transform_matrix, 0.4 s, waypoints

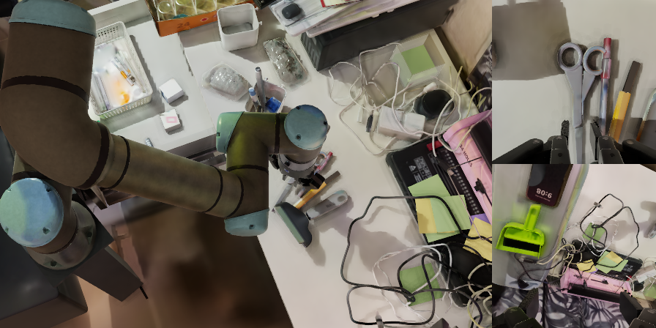R 378 -368 433, 47 1 -88, 0 100 1, 88. L 460 70 41, 0 0 -100, 25 -97 0, 25. Camera 115 -175 1371, 21 24 -95, 76 -65 0
right matrix: -0.882 -0.001 0.472 0.378 0.006 1.000 0.013 -0.368 -0.472 0.015 -0.882 0.433; gripper: 0.088
left matrix: 0.969 0.246 0.000 0.460 0.246 -0.969 -0.003 0.070 -0.001 0.003 -1.000 0.041; gripper: 0.025

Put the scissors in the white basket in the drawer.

left matrix: 0.971 0.239 -0.005 0.460 0.239 -0.971 0.004 0.070 -0.004 -0.005 -1.000 0.014
